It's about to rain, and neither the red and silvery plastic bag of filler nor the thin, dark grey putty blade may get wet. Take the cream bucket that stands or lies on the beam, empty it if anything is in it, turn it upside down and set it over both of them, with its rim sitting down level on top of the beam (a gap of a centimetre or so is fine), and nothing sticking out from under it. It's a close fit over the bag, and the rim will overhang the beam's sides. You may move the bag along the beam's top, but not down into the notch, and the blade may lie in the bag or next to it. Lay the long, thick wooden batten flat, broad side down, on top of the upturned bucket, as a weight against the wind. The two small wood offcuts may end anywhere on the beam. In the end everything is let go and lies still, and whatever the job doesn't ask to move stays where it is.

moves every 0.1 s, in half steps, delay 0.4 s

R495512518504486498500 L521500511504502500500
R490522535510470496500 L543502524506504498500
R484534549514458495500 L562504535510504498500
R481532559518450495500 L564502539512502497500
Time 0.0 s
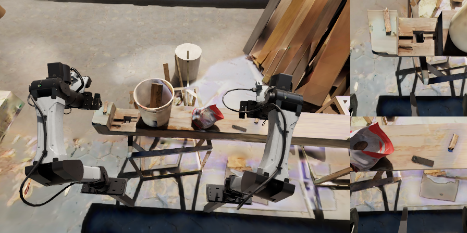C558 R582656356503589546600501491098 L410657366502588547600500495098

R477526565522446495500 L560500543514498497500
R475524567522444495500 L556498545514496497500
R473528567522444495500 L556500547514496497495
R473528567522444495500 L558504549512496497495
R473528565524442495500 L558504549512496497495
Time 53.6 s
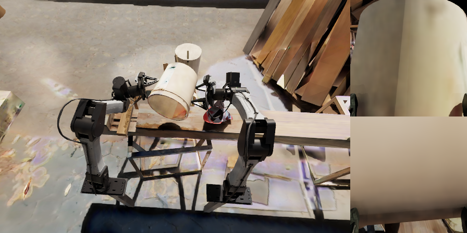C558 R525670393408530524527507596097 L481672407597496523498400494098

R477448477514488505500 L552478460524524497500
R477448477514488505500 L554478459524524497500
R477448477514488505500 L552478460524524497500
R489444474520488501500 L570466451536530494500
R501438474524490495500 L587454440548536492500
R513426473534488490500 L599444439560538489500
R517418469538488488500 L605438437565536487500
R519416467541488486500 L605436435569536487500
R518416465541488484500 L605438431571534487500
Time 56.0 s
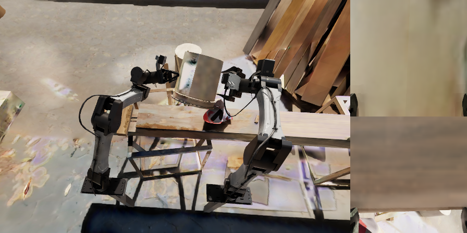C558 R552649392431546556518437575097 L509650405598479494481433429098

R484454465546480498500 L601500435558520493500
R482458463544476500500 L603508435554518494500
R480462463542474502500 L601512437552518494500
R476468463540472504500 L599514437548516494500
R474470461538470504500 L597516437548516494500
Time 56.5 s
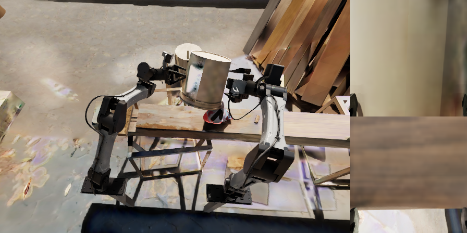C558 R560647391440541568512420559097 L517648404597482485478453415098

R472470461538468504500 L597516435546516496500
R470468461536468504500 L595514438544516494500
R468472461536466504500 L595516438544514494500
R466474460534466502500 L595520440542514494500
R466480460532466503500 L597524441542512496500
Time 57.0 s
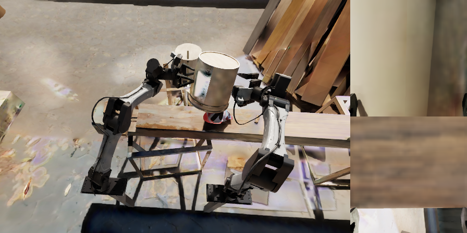C558 R570650390446533578508411544097 L526651402597487480477470407098

R466482462532466503500 L597524441540510496500
R456476462528464503500 L588520444534508494500
R448474464524464505500 L580518444530508495500
R442472465520462505500 L574514447526510493500
R440476465518462507500 L572514447524510493500
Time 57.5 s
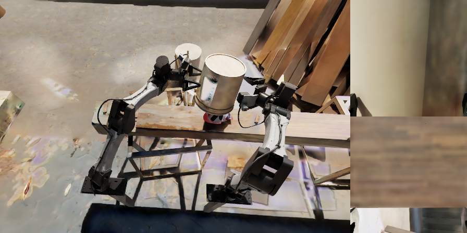C558 R577654389450525583505405532097 L534654402597493477476485404098

R440478467514462507500 L572516445522510493500
R440482467512460509500 L570516445520510495500
R441482469512460509500 L570514447520510495500
R441486469510460510500 L570516447520512495500
R439486469508462510500 L568516447518512493500
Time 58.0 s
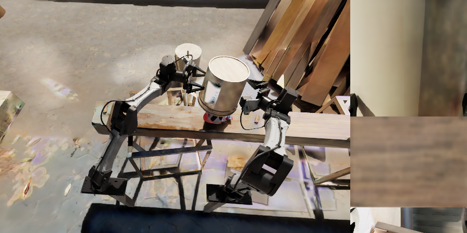C558 R582657389452520585503403525097 L538657401597497477477493403098

R435484469509462512500 L566514447516512493500
R433480469507462512500 L562508445516512493500
R433478469507462512500 L562506447514512491500
R431476469507462512500 L560504445514510491500
R431476469507462512500 L560504445514510491500
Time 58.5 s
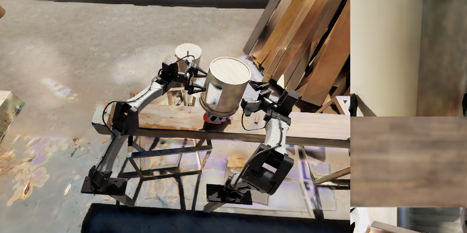C558 R583658389452519585501402522097 L540659400597499477477496403098

R431476469507462512500 L560504447514510491500
R431476469507462512500 L560504445514512491500
R431476469507462512500 L560504447514512491500
R429484469502464510500 L554504445513512487500
R427492471498468510500 L547502444513512483500
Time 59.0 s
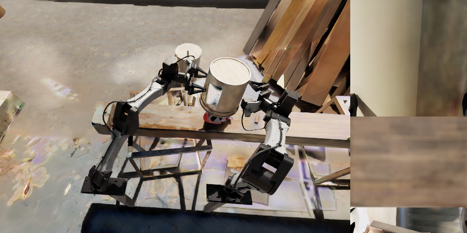C558 R584659389452518586501402521097 L540659400597499477477497403098

R423498470496468506500 L545514444511512481500
R419502470496470506500 L541518444511512481500
R417502472500470504500 L540520446511514481500
R415500472504470502500 L538524448513514479500
R415504474506470500500 L536528448515516479500
R413512474506470500500 L534536448515516479500
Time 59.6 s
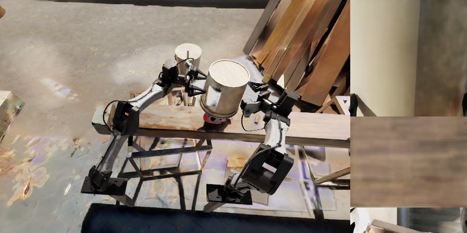C558 R584661388452521586499403523097 L540663400597497477477496403098

R415528476504470500500 L532548446515516479500
R415538478502470502500 L532552446515516479500
R417544480502470502500 L534546446517516479500
R421542484502470504500 L536536446519516479500
R423538486500470506500 L538522446521514479500
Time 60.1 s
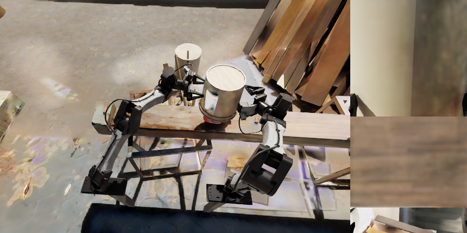C558 R582667388455524586496403525097 L539672401597493476475495403098

R425526487500470508500 L540504446521512481500
R427520487502470508500 L540496446523512481500
R427514485502470510500 L542490446523514481500
R427516485502470510500 L542490446523514481500
R427518485498470510500 L541492444521514483500
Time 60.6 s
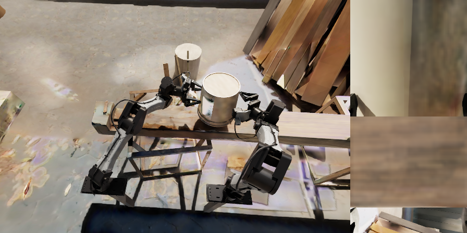C558 R580678388458527586493404527097 L538685401596489474473494404098

R427518485499470512500 L541490442521514485500
R427516483499470512500 L541488442521514483500
R427516483499470512500 L541488442521514483500
R427514483497472512500 L541488442521514483500
R427510483497470512500 L541482440521512485500
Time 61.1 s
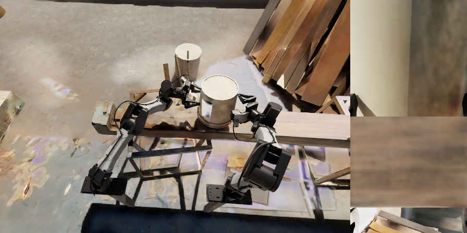C558 R580682388458527587492404526097 L538689402596487473472495404098

R429504483497470512500 L543476440521512485500
R429500481497470512500 L543472438521512485500
R429502481497470514500 L543472438521512485500
R429502481497470514500 L543474438521512485500
R429500481497470514500 L543472438521512485500
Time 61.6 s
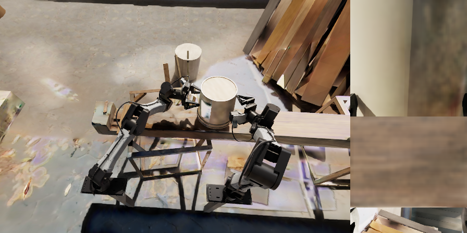C558 R580685389459527587491404525097 L537692403595487473472495404098

R429500481497470512500 L543472438521512485500
R429500481497470512500 L543472438521512485500
R429518489497470512500 L546492446519512487500
R430534495497470512500 L550512456518514489500
R434548495495472512500 L556526453520514491500
R439554487493474512500 L560532447522516493500
R443530471499474512500 L569506429524518493500
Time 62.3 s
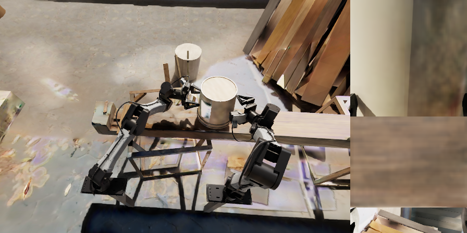C558 R580685389459527587491404525097 L537692403595487473472495404098

R448504458505470512500 L578480416528518489500
R456494452507472514500 L584466408527518487500
R460494448505472514500 L588464404527518487500
R458502450505470518500 L584466404528518489500
R454510454503468522500 L580468404528518491500
